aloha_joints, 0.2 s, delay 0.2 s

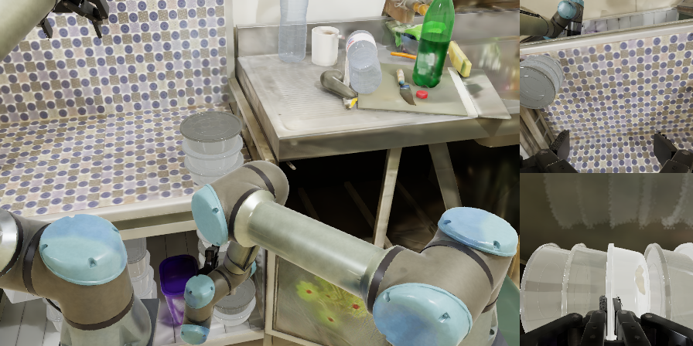R joints 134 6 64 -79 144 -277, 576 145 213, 98 -17 9, 8 -2 -100, 8. L joints 73 -127 111 -102 -83 -16, 368 369 953, 47 -1 -88, -2 100 -2, 88. Camera -562 66 1242, 83 -4 -55, -5 -100 0
[1.281, -2.217, 1.945, -1.788, -1.447, -0.273, 1.00, 2.346, 0.101, 1.117, -1.385, 2.505, -4.829, 0.09]

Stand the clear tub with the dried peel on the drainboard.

[1.281, -2.217, 1.945, -1.788, -1.447, -0.273, 1.00, 2.401, 0.053, 1.315, -1.543, 2.506, -4.842, 0.00]
